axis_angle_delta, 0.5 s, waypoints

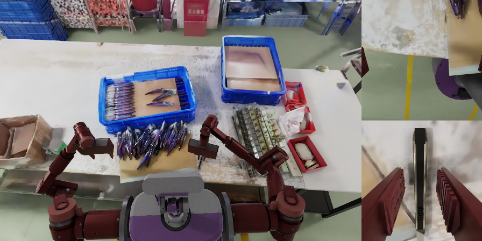R 408 -145 21, 0 0 -100, -34 -94 0, 27. L 384 398 146, 2 -1 -100, 0 -100 1, 92. Camera -144 -26 1221, 57 0 -82, -3 -100 -2

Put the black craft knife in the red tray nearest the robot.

right position: 0.0 0.0 -0.8; rotation: -0.79 -0.57 0.22 0.2; gripper: 0.0
left rotation: -0.48 0.12 -0.87 0.1
